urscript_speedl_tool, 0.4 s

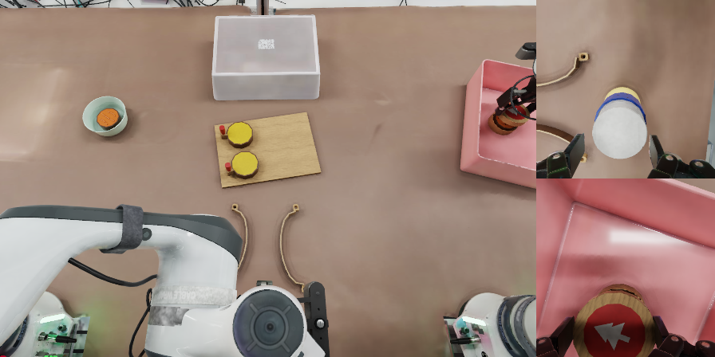R 676 806 521, -2 100 0, 100 2 8, 78. L -13 706 -16, -1 100 0, 0 0 -100, 66. Camera 867, 0 93 37, 100 0 0

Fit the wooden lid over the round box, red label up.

speedl(in_tool([0.000, 0.000, 0.000, 0.00, 0.00, 0.00]), a=5) # right
rq_move(19) # right
speedl(in_tool([0.000, 0.000, 0.000, 0.00, 0.00, 0.00]), a=5) # left
rq_move(55) # left
